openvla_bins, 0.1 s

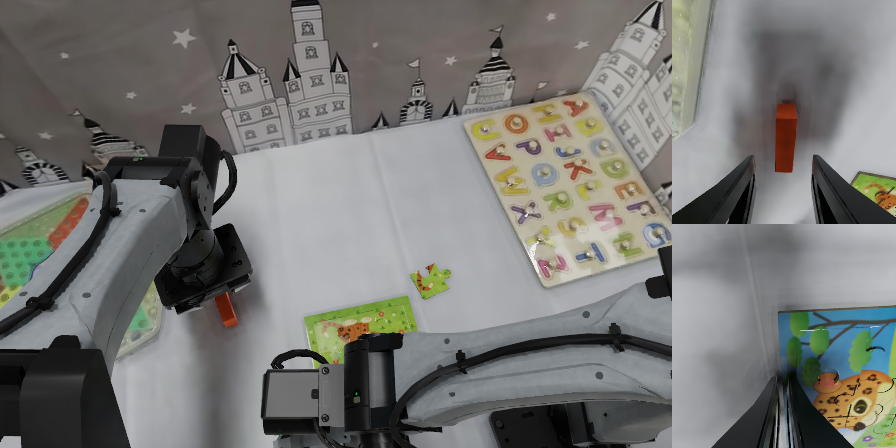R 37 235 627, 1 44 90, -19 -88 43, 9. L -151 84 655, 0 46 89, 90 -39 21, 41. Camera 684, 0 -44 -90

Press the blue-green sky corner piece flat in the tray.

128 128 128 128 128 128 16 128 128 128 128 128 128 104
